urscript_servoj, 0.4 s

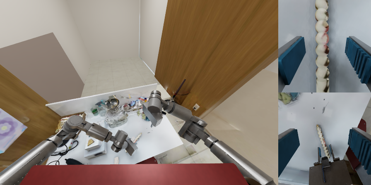R joints 156 -104 26 74 56 -111 -46, 327 -92 278, 0 0 -100, -85 -52 0, 62. L joints 24 96 38 -83 144 -47 100, 245 35 56, 30 -29 -91, -69 -73 0, 51. Torso joints 329. Base. Camera 59 -2 855, 72 -2 -70, -1 -100 1
servoj([2.7154, -1.8092, 0.4547, 1.2896, 0.9745, -1.9395, -0.8053]) # right
rq_move(43) # right
servoj([0.4192, 1.6737, 0.6570, -1.4434, 2.5168, -0.8138, 1.7370]) # left
rq_move(81) # left
set_torso([0.329])
set_base([0.000, 0.000, 0.0000])

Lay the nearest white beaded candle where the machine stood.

rq_move(40) # right
servoj([0.3732, 1.6657, 0.6290, -1.5113, 2.4865, -0.8562, 1.7388]) # left
rq_move(82) # left
set_base([0.000, 0.000, 0.0003])
